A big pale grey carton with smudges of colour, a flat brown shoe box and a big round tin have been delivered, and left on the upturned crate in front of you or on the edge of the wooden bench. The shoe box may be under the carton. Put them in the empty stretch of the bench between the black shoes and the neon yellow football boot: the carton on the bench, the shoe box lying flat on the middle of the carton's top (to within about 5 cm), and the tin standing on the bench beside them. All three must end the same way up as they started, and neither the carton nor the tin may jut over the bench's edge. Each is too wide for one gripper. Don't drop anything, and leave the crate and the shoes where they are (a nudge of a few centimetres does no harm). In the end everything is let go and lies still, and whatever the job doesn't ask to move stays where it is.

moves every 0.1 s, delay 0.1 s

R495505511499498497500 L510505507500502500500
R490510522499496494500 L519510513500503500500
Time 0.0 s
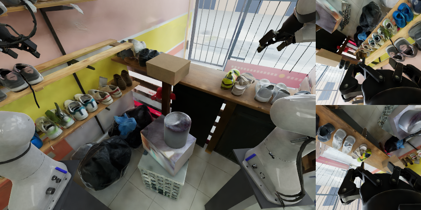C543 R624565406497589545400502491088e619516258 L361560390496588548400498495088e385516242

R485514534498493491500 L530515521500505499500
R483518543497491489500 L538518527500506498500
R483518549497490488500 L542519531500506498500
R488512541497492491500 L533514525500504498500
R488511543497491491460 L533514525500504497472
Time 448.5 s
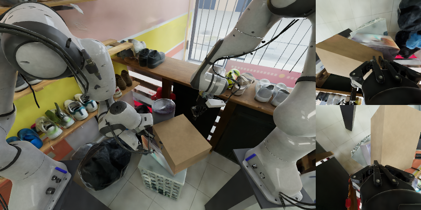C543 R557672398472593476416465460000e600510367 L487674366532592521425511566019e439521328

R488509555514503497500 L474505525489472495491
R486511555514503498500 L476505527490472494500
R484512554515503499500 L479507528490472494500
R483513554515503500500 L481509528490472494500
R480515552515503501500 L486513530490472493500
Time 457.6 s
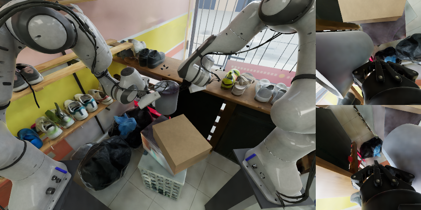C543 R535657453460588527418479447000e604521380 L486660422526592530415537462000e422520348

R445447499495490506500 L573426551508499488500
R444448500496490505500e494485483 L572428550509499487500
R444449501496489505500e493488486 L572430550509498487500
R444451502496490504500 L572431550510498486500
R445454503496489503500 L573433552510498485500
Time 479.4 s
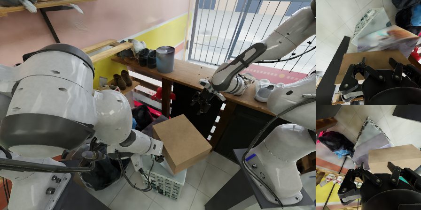C543 R558665408454588486529500404089e645521375 L500686350534588532454486588088e455538299

R510526466504495508500
R508527465505495507500
R507528465506495507500
R508530462507494507500
R507526467506496505500
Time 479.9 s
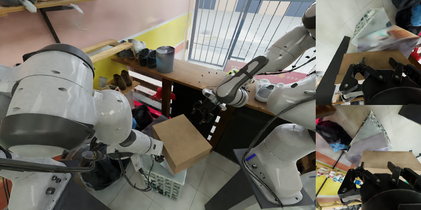C543 R559674399448585487538509408089e650531380 L500686350534588532454486588088e455538299

R505523470506497504500
R505520474506498503500
R505517476506499502500
R506514478505499501500
R506511480505500501500
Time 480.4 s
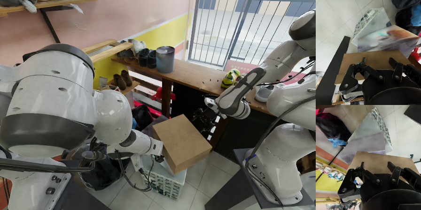C543 R559684389444582490544519412089e651542385 L500686350534588532454486588088e455538299

R507509483504500500500
R507507485503501500500
R508506486503501500500
R508505486503501500500
R508505486503501500500
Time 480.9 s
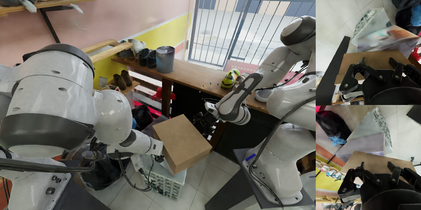C543 R559688386443582492546523414089e648547388 L500686350534588532454486588088e455538299

R508503487
R508500489
R508498491
R508497493
R508497493
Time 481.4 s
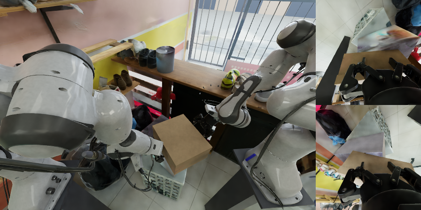C543 R559690384443582493546525415089e648549390 L500686350534588532454486588088e455538299

R508497493
R507497493
R506497495
R504497498
R502498500
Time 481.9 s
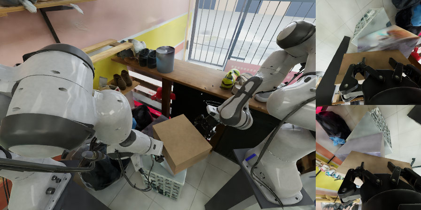C543 R560690382442582494545526414089e648550390 L500686350534588532454486588088e455538299

R502498502
R501498502
hold
hold
hold
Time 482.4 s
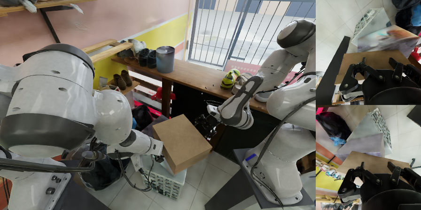C543 R561689383443582495545526415089e647549389 L500686350534588532454486588088e455538299

hold
hold
hold
hold
hold
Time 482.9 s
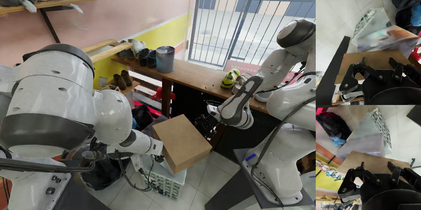C543 R561689383443582495545526414089e647548389 L500686350534588532454486588088e455538299

R493501496 L508503504
R485501492 L515506508
R479501488 L521509511
R476501488 L523511513
R473499484499500502500 L527507514501501497500
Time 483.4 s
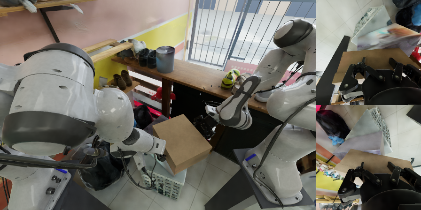C543 R558689380443582493546525415089e644548391 L504686351534588532454486588088e455538300

R471497479498499504500 L530502515502501495500
R468494480497496505500 L526497515502500495500
R464490481497495506500 L526492518503499494500
R458491488496492506500 L521491522503496494500
R453491496496490506500 L517490526503494494500
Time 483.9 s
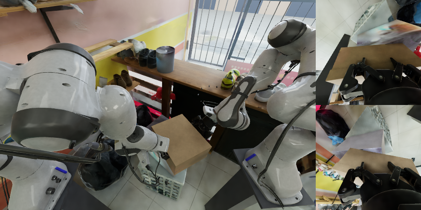C543 R555689380444583494546525415089e639548392 L508686354535588532454487588088e455539302

R446491505496487506500 L512490532503490494500
R440491511497486506500 L507490537503488494500
R436491514497485507500 L504489541504487494500
R435491514497485507500 L502489543504486494500
R435492513497485507500 L502489544504486494500
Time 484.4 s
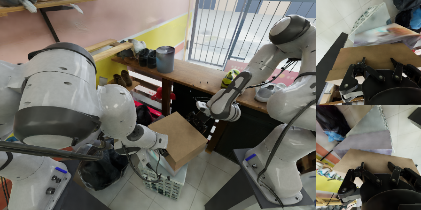C543 R548689390446583487556523420089e637546392 L504686358532588534445488583088e455539303

R436494512496485507500 L502490544505486494500
R439496508496486508500 L503490543505487495500
R441497505496487508500 L504491542505488495500
R447498498497489508500 L507492539505490494500
R452498493497490508500 L509493537505492494500
